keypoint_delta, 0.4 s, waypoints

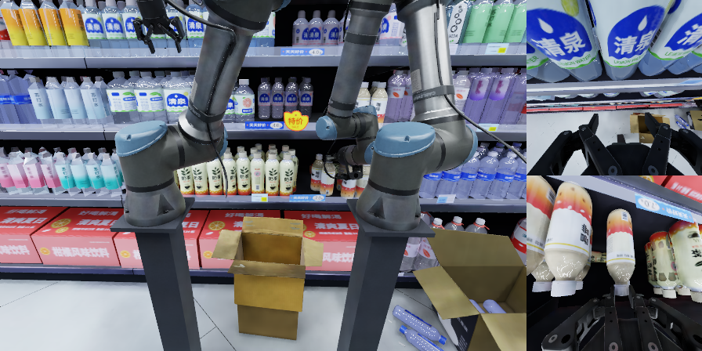R 295 377 1049, -25 40 88, -96 0 -28, 29. L -330 -43 958, 4 89 45, 100 -2 -5, 88. Camera 561, 0 40 92, 100 0 0

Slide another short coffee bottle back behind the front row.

R468501486474499492528499508
